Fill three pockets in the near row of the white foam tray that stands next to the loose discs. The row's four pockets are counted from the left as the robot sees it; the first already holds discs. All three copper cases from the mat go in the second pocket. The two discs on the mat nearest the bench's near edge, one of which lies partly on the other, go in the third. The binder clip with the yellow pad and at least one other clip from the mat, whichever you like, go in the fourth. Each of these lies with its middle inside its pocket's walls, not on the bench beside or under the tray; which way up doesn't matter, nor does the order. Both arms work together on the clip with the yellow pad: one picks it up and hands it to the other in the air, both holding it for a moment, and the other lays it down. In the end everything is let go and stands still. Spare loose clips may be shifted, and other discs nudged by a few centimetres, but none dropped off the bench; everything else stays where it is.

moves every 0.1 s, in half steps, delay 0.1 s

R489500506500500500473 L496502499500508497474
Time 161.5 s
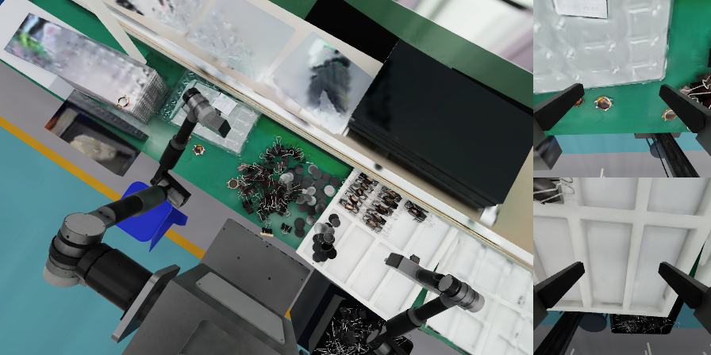C580 R614773218500600502585501447082e589761160 L451770344504600501584497445082e406755291

R476500512500500500473 L490504498500514497474
R447502526500498500492 L480508497502530493493
R422504537 L475512494503544489500
R402504545500496500500 L465516492503556486500
R390504554500494500500 L459518490502568484500
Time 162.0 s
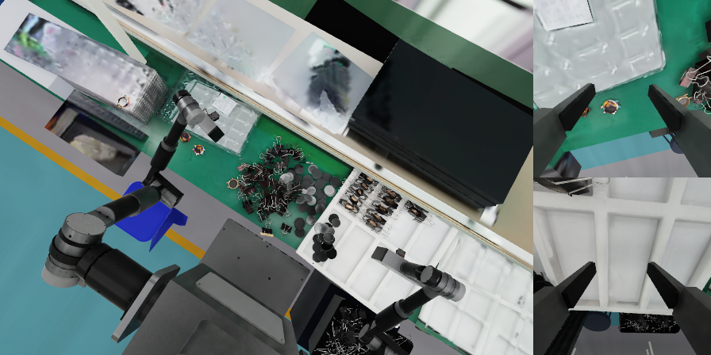C580 R601774224500600501585501447056e582763165 L448772342513599500562492422057e398757291

R386504555500494500500 L455516491502568484500e425504489
R386504552 L455516491503568483500e431502489
R386504552499494501500 L456518490504570482500
R388504554499494501500 L455518491503570483500
R386504555 L455518491502570484500
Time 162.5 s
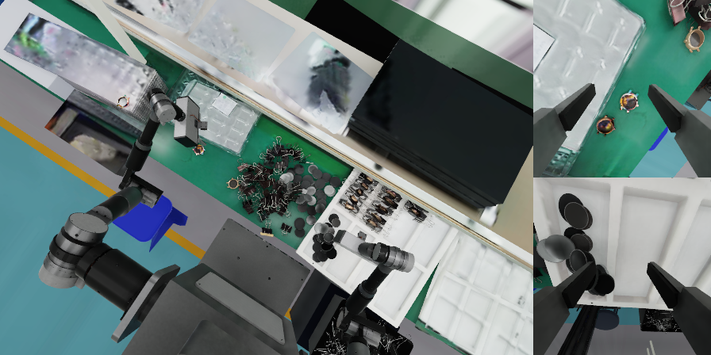C580 R570775237500600500587500450056e564762175 L439775338527595488494490401057e377757289

R386504552500494500500 L455516491503568483500
R385502551500494500500e452484533 L461518491503566483500
R383502552500496503500e457480536 L465518492503562486500
R405514546500494500500 L473516495503548489500
R420526539 L483516497502536493500e490494504
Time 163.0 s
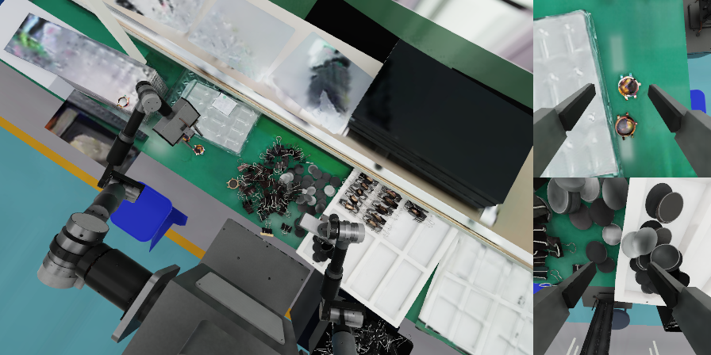C580 R541777251500600500588500453056e549759184 L430779335530591472435499424057e363752291

R453540521 L489524494500518497500e499504493
R482548507e516510487 L493532493
R494536500e531508492 L496526493
R504522499 L499516496
R501508501 L497508500
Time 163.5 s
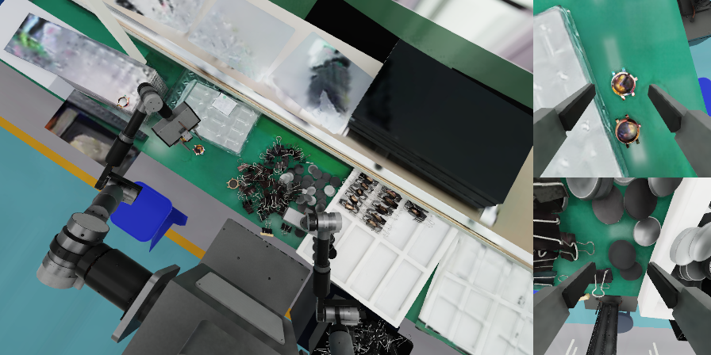C580 R531786256500600500589500454056e547759183 L428785334529591469426501433057e361752290

L496504501
hold
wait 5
R500510500 L503508497
R500520500 L503518494
R501530499 L503530492
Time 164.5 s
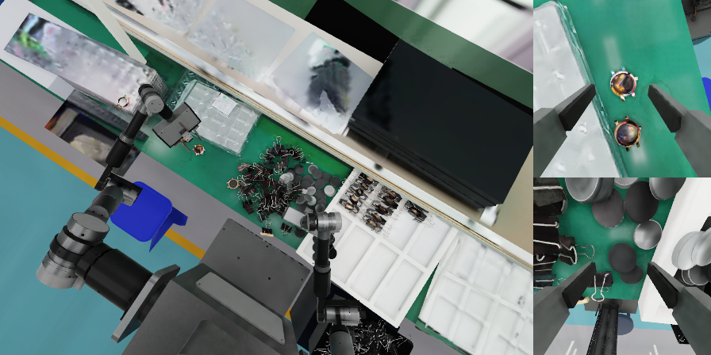C580 R531787256500600500589500454056e547760183 L428787334529591469426501432057e360753289

R501536499e524508490 L506538489
R500530500e530506493 L504532490
R506524500 L503524494
R503516500 L500518497
R500512500 L500514497
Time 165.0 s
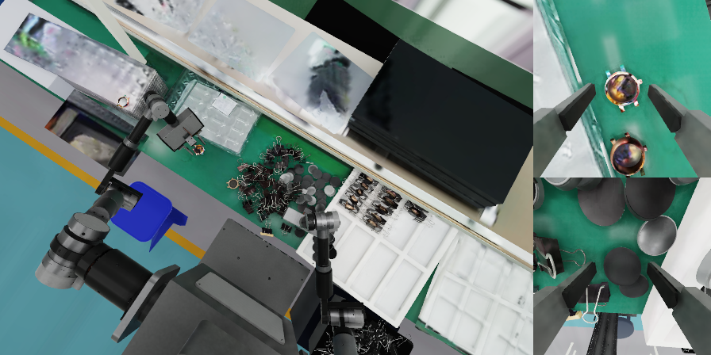C580 R531795256500600500589500454056e551761180 L429795332529591469426501432057e360754285

R500506500 L501506499
Re514500503
Re514500503
hold
hold
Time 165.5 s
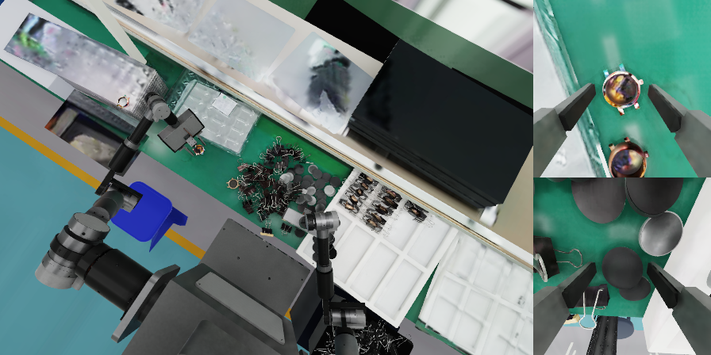C580 R531796256500600500589500454056e552761180 L429796332529591469426501432057e360755285

hold
R500500500500500500460 L500500500500500500460
R499500499500500500460 L500500500500500500460
R500500500500500500460 L500500500500500500460
R500500500500500500460 L500500500500500500460
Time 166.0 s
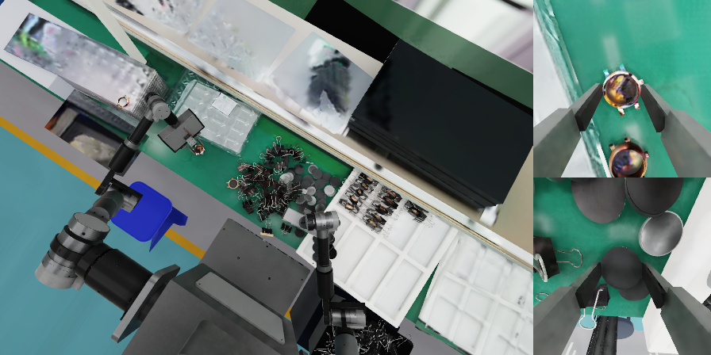C580 R531796256500600500589500454042e552761180 L429796332529591469426501432040e360755285

R500500500500500500460 L500500500500500500460
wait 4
R500494500 L497486503
R500488500 L494472506
R500476500 L503450506
R500464500 L513432502
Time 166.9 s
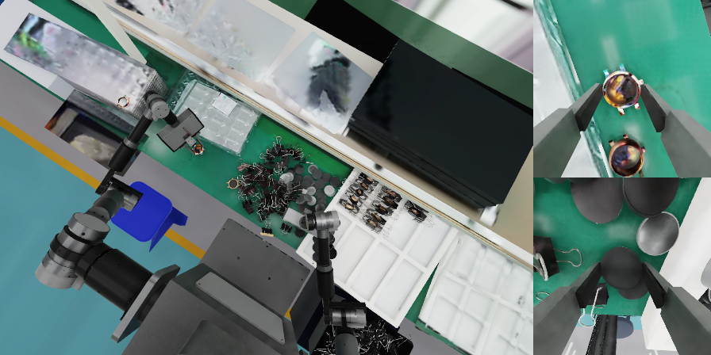C580 R532795256501600499589499454042e553761181 L429793331528590468426500433040e361755286

R503448500e521486530 L550446479
R504436501e525482534 L581464454
R517442497 L600472439
R531452489 L607476438
R548468481 L608478436e588522490
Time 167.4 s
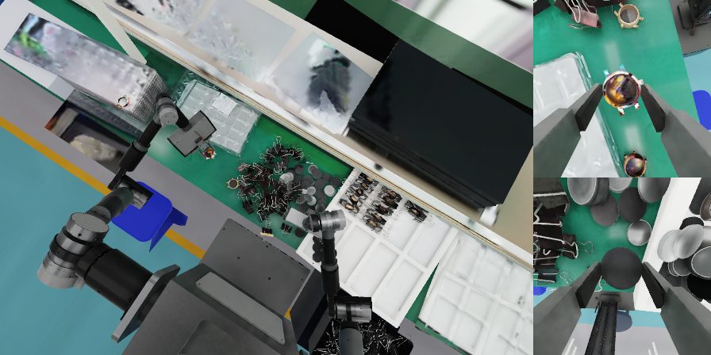C580 R534781254500600499589499454042e557758186 L446781322528591469427500432040e373756289

R563484472 L608476433e594520487
R571494467 L611476433
R574500467e558508471 L611478433
R574502467e558508468 L608484433500500497490
R577500467 L610488435499498496490
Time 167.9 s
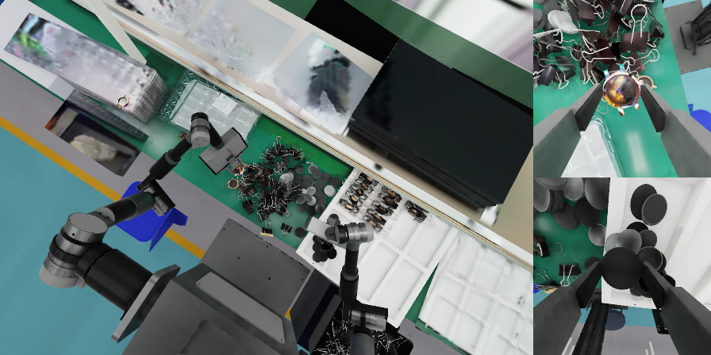C580 R551777247500600500589500454042e569759182 L475775304529591469427500432040e396760286

R575500466 L611492433494496494490
R577502464 L611496433494496494490
R577502464 L611498433496496496490
R575500466 L610500435496494496490
R574500464 L610500435496494496490
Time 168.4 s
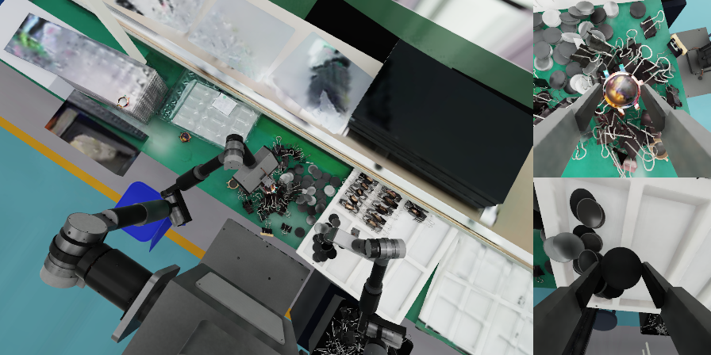C580 R571777238500600500589500454042e583760172 L505774287534588468430501428040e416760279

R574500464 L610500435496496496490
R577502464 L610498435494496494490e550482499
R575502466 L608498436496494496490e544478510
R574500464 L607502440499496496490
R574500464 L608500436497496494490
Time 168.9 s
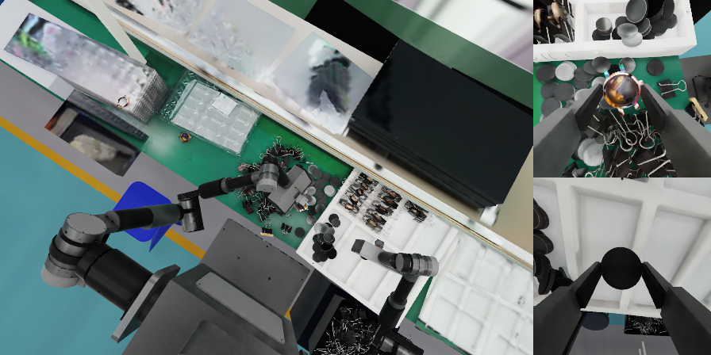C580 R591777228500600499589500454042e594760161 L535775271540585466435500424040e432756275

R567502468 L607500435496494496490e555466505
R558506471 L607500435496496496490e554460518
R541520479 L605500442499496496490
R528532486 L608500439496494496490
R513542490 L604518435496496496490e561448505
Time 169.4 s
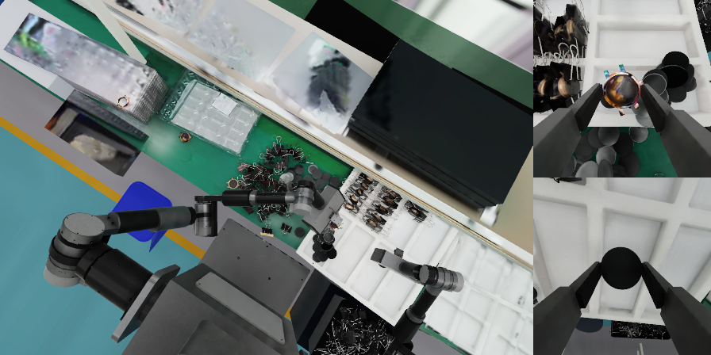C580 R605780222500600500589500454042e601758151 L565775254546582466439501420040e448747273

R503546494 L597538436e555432542
R500538497 L571548456
R500528497 L551554470
R500522497 L526548483
R499520499 L503542503
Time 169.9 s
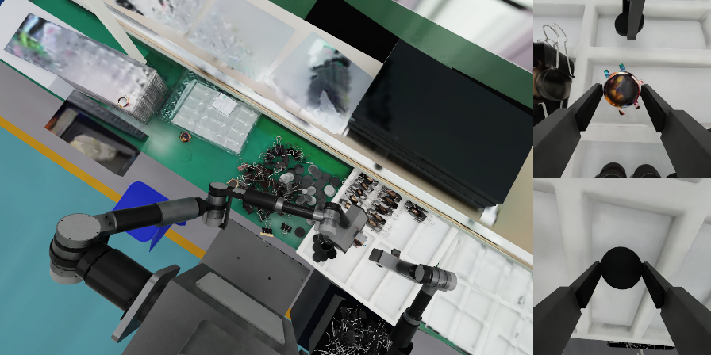C580 R606789221500600500589500454042e600760145 L586786240548580465441500419040e461731279

R500514500 L500530500
R500508500 L499520499
L500508500
hold
hold
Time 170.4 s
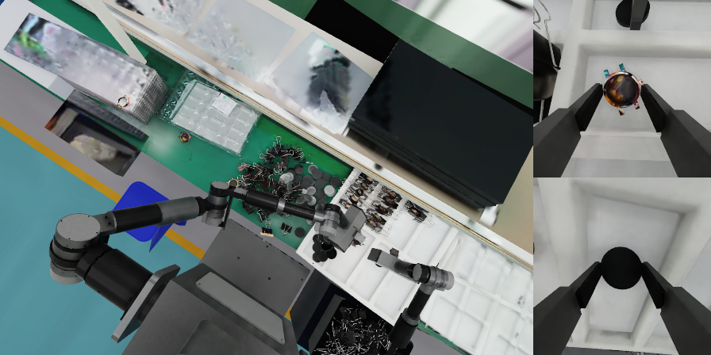C580 R606792221500600500589500454042e599761144 L586792240548581465441500419040e462730280

hold
R501500499500500500514 L500500500500500500514
R500500500500500500510 L500500500500500500508
R500500500
hold
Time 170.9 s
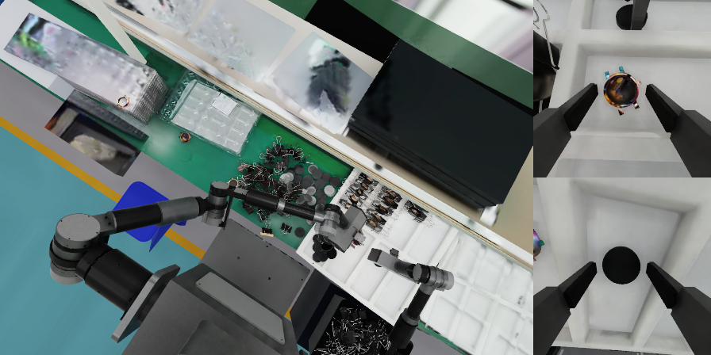C580 R606792221500600500589500454054e599761144 L586792240548581465441500419050e462730280

hold
hold
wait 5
R500496500 L494488506500500500516
R500490500 L489476508500500500516
R500478500 L474448519e475526503
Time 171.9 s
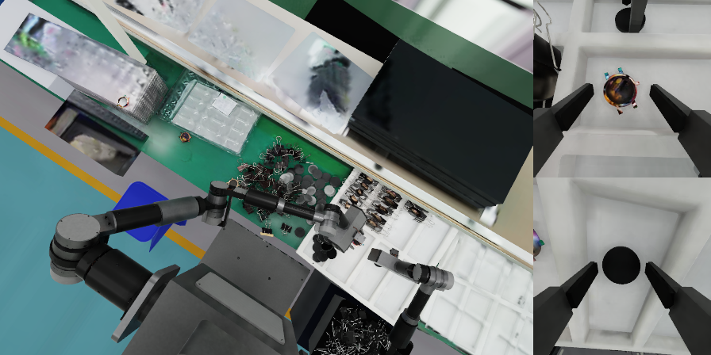C580 R606792221500600500589500454052e599760145 L585790240548581465440500420062e461731281

R500470500 L460424531e467534507
R496458504 L436432543499512499500
R489448506 L410450557503528500500
R476454512500492500500 L400476569507536502500
R463464517500486500500 L396494571507540502500e446514545
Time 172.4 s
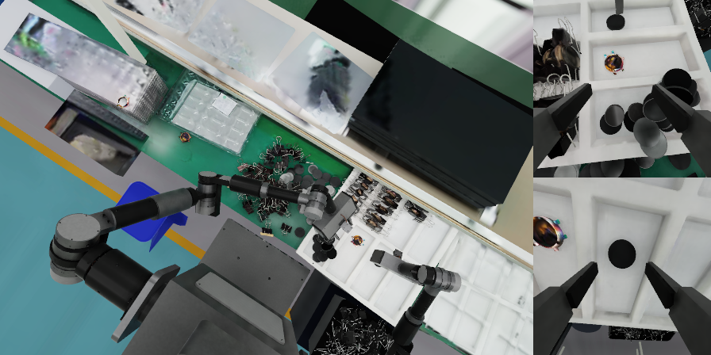C580 R605782220500600499589499455052e601759150 L567775250541582460429501430064e451734290

R449476522501482499500 L393500574506540503500e446518533
R436490526501476501500 L396498568504540501500
R430496526501476501500 L393502571507540502500
R432498527500478500500 L393498571507540502500
R429500527500476500500 L393498571507540502500e453500532
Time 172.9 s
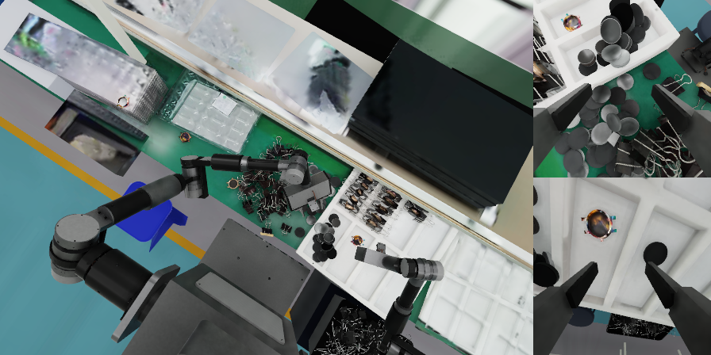C580 R590778227500600499596500473052e597759159 L538775268521585452406503465064e436734303

R429500527500476500500 L393498571507540502500e454504525
R430498526500478500500 L397498567504540501500
R429498527500478500500 L394498569506540503500
R429500527500476500500 L393498571507540502500
R430500526500476500500 L393498571507540502500e447492526
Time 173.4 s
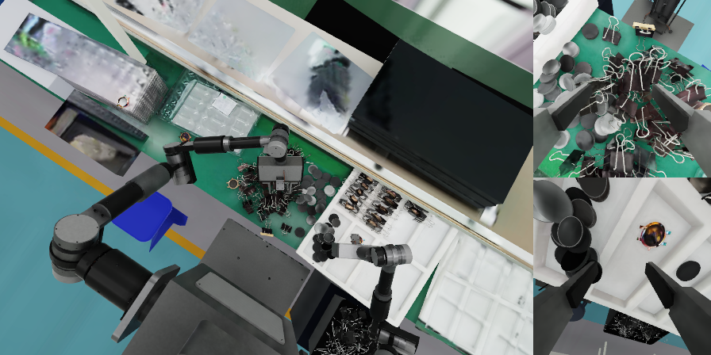C580 R571777234500600499600500495052e590759169 L508774287500588453400503505064e423732313

R429498525500478500500 L393500571507540502500e449496522
R429498525500478500500 L395500567506540500500
R430500526501476501500 L393504568504532501500
R430500526501476501500 L393506571504522501500
R429498525500478500500 L392510572503510503500
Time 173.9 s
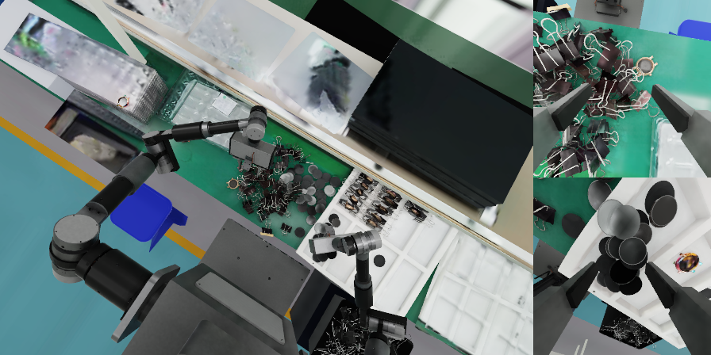C580 R552777240500600499599500517052e582758179 L479774306484591461409501541064e407728321

R428498526500478500500 L393512571e408500509
R435502525500478500500 L393512571e407500502
R443508519500478500500 L394514569
R459520515501486499500 L393514571
R470532510500492500500 L393514571
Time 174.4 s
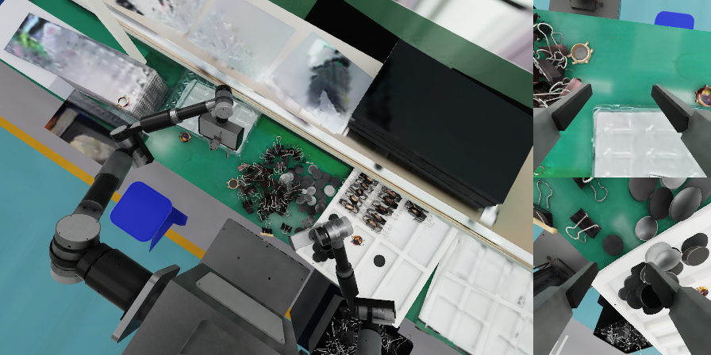C580 R535779246500600500593500536052e574756186 L451777325482591462410500544064e383726324

R484534504 L392514569
R494530500 L390514571
R499524499e492510486 L397514567e438484491
R497518500e492508489 L403514561e446488488
R499512499 L436526535
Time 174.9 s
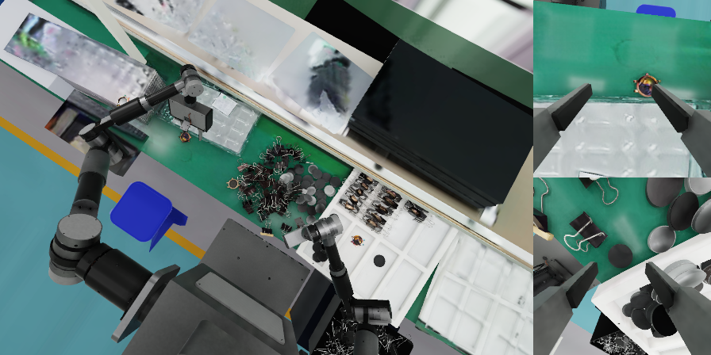C580 R532786248500600500592500539052e572758184 L423781343482591462410501544064e364720323

R500508500 L457536514
R500504500 L479530501
L492520494
L497510497
L499502499
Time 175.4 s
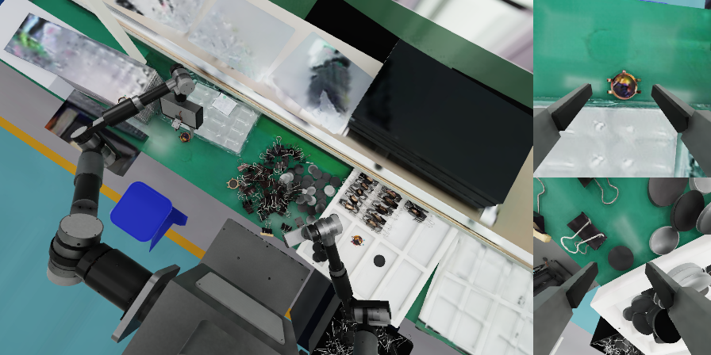C580 R532787248500600500592501539052e572758184 L415788346482591462410500543064e358721321

hold
hold
R500504500500492500500 L497504500
R499506499500482500500 L497510500
R500510497501466499500 L496520496
R501516496501454499500 L494528494500498500500
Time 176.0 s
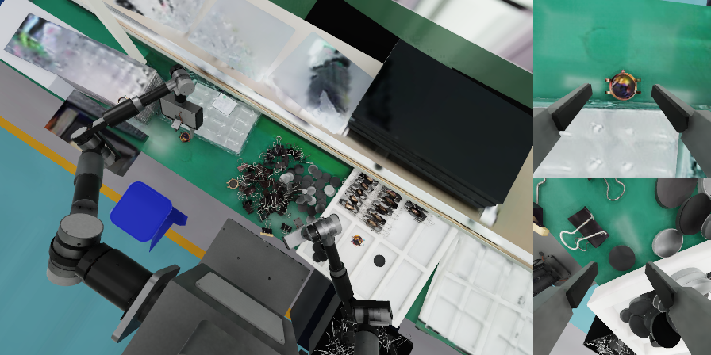C580 R531789247500600500587501549052e573758183 L415789346482591462410500543064e358721321

R503522497499466499500 L493526496
R501524499499478499500 L496520496
R501524499500488500500 L497518497
R501524499 L497516497
R501520499 L499512499
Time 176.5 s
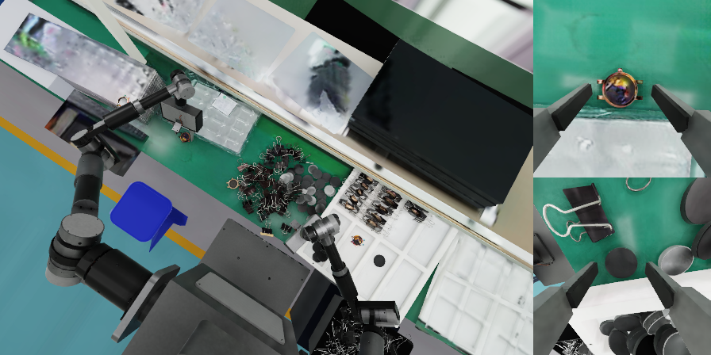C580 R531794247500600500573500568052e578758182 L413795345483591462409500542064e357723319

R500514500 L499508499
R500506500
hold
hold
hold
R500500500500500500460 L501500499500500500460
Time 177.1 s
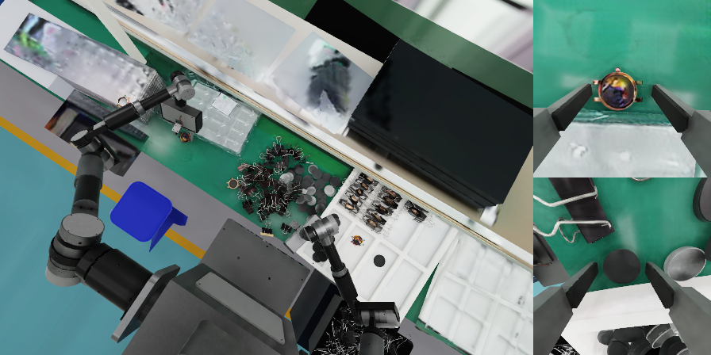C580 R531797247500600500573500568052e578758181 L413797345482591462409500542064e357723319

R500502500500500500460 L501500499500500500460
R500500500500500500463 L500500500500500500460
R500500500500500500463 L500500500500500500460
R500500500500500500463 L500500500500500500460
hold
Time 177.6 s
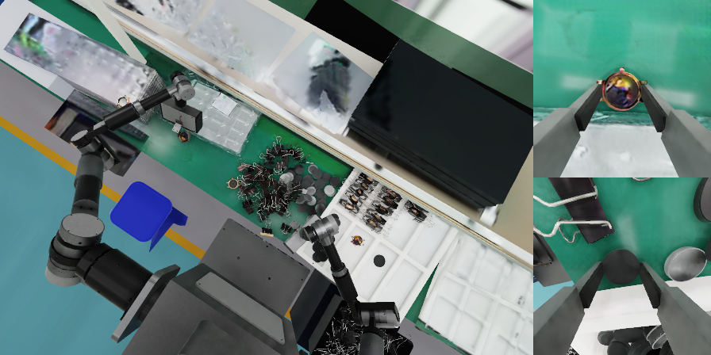C580 R531797247500600500573500568038e578758181 L413797345482591462409500542041e357723319

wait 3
R500496500 L500486500
R500488500 L500470500
R500476500 L511450492
R499466501 L521432485
R501452501 L554448464
R501442501 L584472443
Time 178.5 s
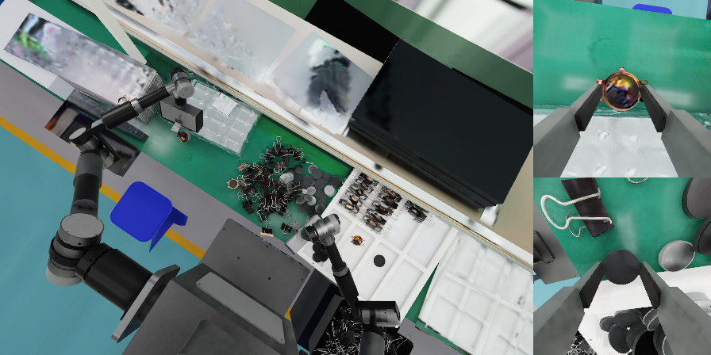C580 R532792246501600499573500568038e578757183 L417786342482590462409499541041e359722320

R513442496 L601480432
R523448489 L604482429
R538464479 L606482428
R550476471 L604480426e588540490
R561490465 L604480426e594538487
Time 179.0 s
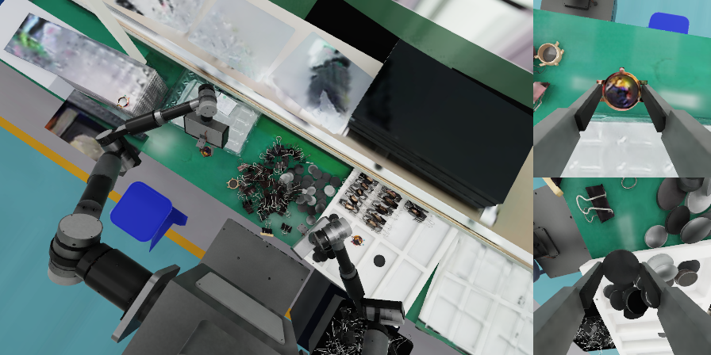C580 R538779243500600499573500568038e582755185 L443780323482590462409499541041e376729321

R566498464 L608482425
R568502461 L607482426
R570502460 L607482426
R570502460 L606486425497490497490
R568500461 L606488425497480497490
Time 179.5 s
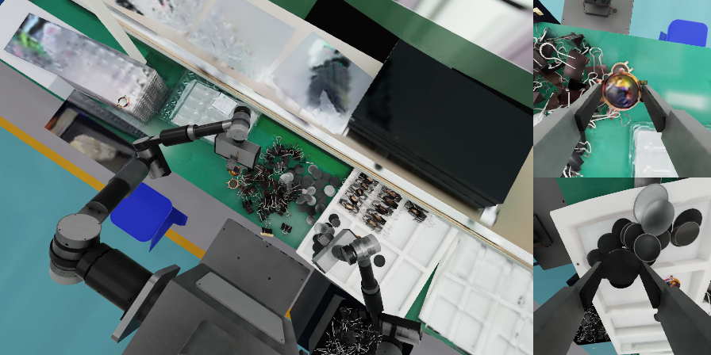C580 R556778233500600500573500569038e594756174 L471775303483590461408500540041e401736316

R570500460 L604494423496470499490
R570500460e535502441 L607496421493462498490e570536446
R568502458e532500441 L604500423492458497490e562536440
R567502460 L606500422493458496490
R568500458 L601500423493458498490
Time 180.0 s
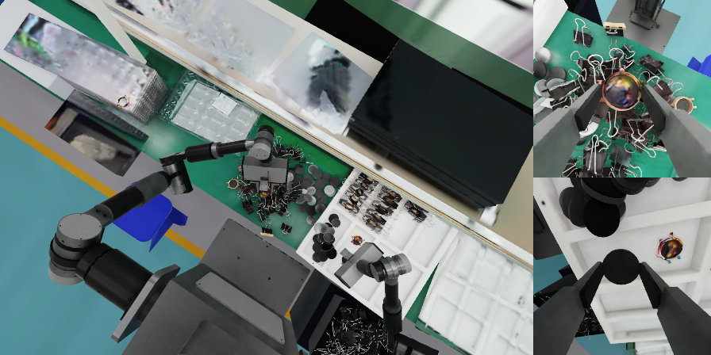C580 R574778222500600499573501569038e605755159 L500774283500589454400503506041e420742304

R570500460 L603500422492458497490
R567502460 L603500422492460497490
R567502460 L606500422493458498490
R557506467 L603500422493458498490
R550510471 L601500421494458497490
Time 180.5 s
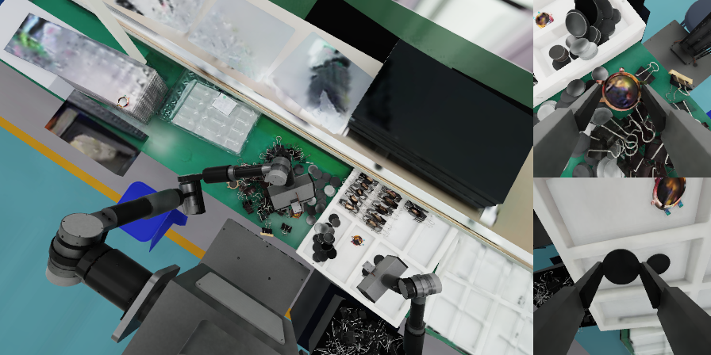C580 R591778212500600499573501569038e614752142 L529774263522585453407503463041e433748289

R531524478 L601502421494460497490e539504454
R520538486 L601502421492460497490e539496459
R509542492 L600502425493460498490
R501542496 L603500422493458498490
R499534496 L596520423494468500490
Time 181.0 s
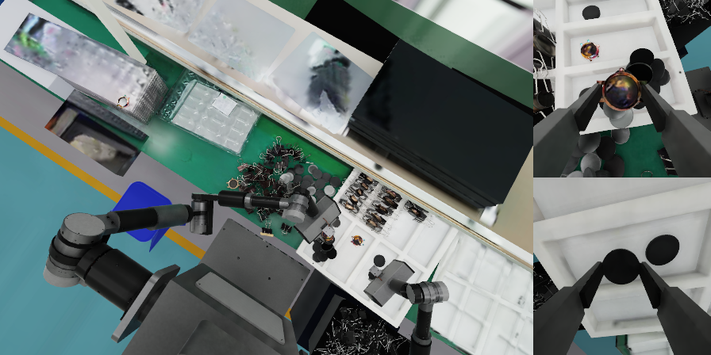C580 R597786209500600500573500568038e616750132 L558775243542582461430502428041e444749274

R500526497 L593536423496478499490e547474474
R500522500 L573546440497490500490e541462516
R499518499e487510493 L553554460
R499512499e489508494 L528550483
R497508500 L506540500
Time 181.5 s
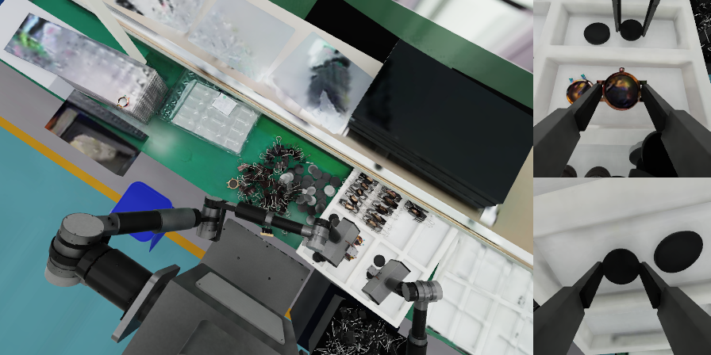C580 R598793208500600499573500568038e614751128 L578787228548580464441499419041e455742270

L500530500
L500522500
L500510500
hold
hold
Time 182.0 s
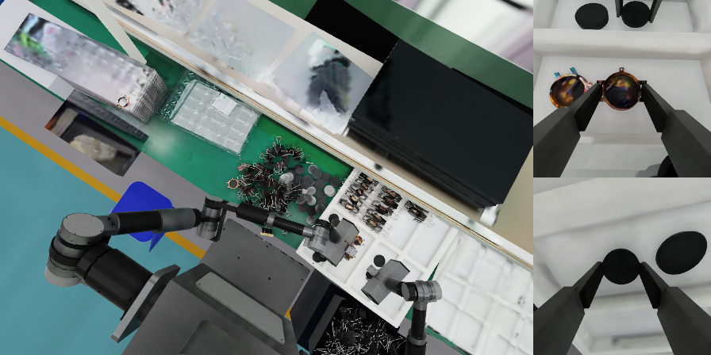C580 R598793208500600499573500568038e614752128 L578792228547581465441499419041e455742270

hold
R500500500500500500514 L500500500500500500514
R500500500500500500513 L500500500500500500508
R500500500500500500507
hold
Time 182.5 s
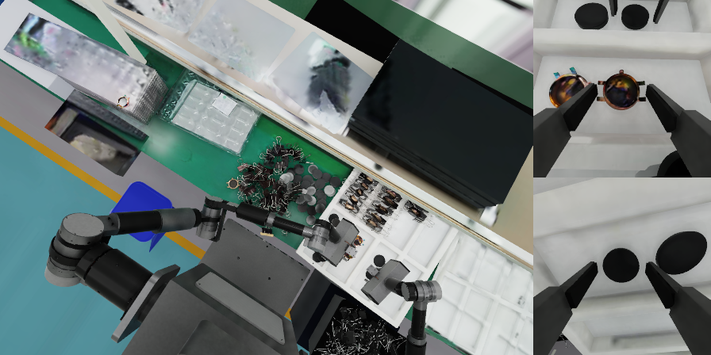C580 R598793208500600499573500568052e614752128 L578792228547581465441499419051e455742270

hold
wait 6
R500492500500500500505 L494488503500500500507
R500484500500500500505 L489476508500500500507
R499466501 L474450519e482516496
R499448501 L463428528e479520498
